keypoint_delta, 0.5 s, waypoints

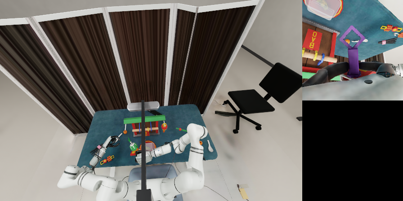R -127 933 318, -42 72 55, -79 1 -62, 15, tips 3 106 104, -9 121 136, -14 82 80, -29 82 69, -48 84 66. L -313 981 440, 100 3 1, 0 -10 100, 21, tips -5 98 109, 14 116 136, 14 82 76, 29 81 63, 47 85 58. Camera 1255, -3 73 69, 100 4 0

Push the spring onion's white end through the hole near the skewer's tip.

R559542550459389549485400568t500500500i500500500 L451587512436578607479573606t500500499m500500500
